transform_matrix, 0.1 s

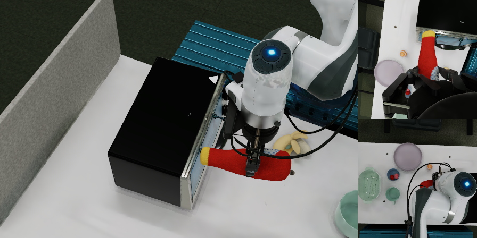R 492 -104 270, -4 1 -100, -97 -23 3, 63. Camera 1074 -34 1271, -52 -24 -82, -42 91 0
matrix: 0.230 -0.973 -0.037 0.492 -0.973 -0.230 0.008 -0.104 -0.017 0.034 -0.999 0.270; gripper: 0.063

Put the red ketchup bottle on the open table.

matrix: 0.297 -0.955 -0.003 0.484 -0.955 -0.297 -0.005 -0.045 0.003 0.005 -1.000 0.216; gripper: 0.023
